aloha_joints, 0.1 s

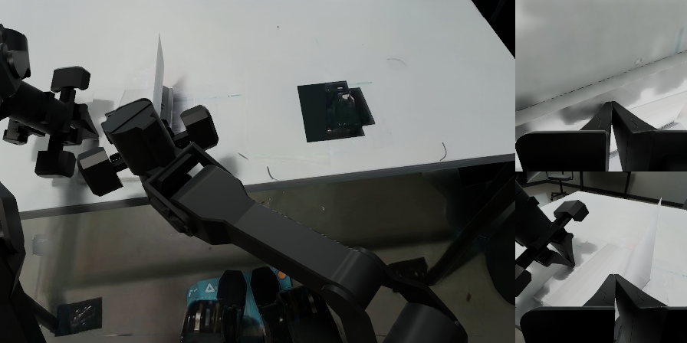R joints 56 122 105 -8 23 5, 398 225 124, 79 48 -38, 54 -84 7, 0. L joints 21 121 110 -64 24 -70, 460 349 25, 36 -30 -88, 93 3 37, 0. Camera -13 18 622, 58 4 -81, 9 -100 2
[0.366, 2.118, 1.914, -1.115, 0.427, -1.226, 0.00, 0.984, 2.125, 1.833, -0.138, 0.406, 0.095, 0.00]

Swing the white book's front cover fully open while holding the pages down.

[0.364, 2.128, 1.920, -1.123, 0.420, -1.226, 0.00, 0.966, 2.082, 1.766, -0.112, 0.402, 0.094, 0.00]
